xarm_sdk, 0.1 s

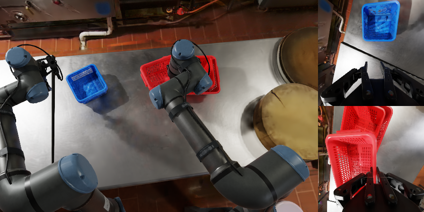R 639 -94 232, 4 2 -100, -92 -38 -5, 12. L 646 499 213, 13 8 -99, -86 -49 -15, 42. Camera 161 25 1255, 34 -5 -94, -2 -100 4
right.set_servo_cartesian([639.3, -94.1, 231.9, -177.4, 0.3, -67.6])
right.set_gripper_position(120)
left.set_servo_cartesian([646.0, 499.0, 212.6, -171.4, 0.4, -60.3])
left.set_gripper_position(407)

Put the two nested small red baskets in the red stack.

right.set_servo_cartesian([675.8, -155.9, 241.1, -178.5, 0.2, -80.8])
right.set_gripper_position(5)
left.set_servo_cartesian([645.8, 499.2, 212.7, -171.5, 0.4, -60.3])
left.set_gripper_position(405)
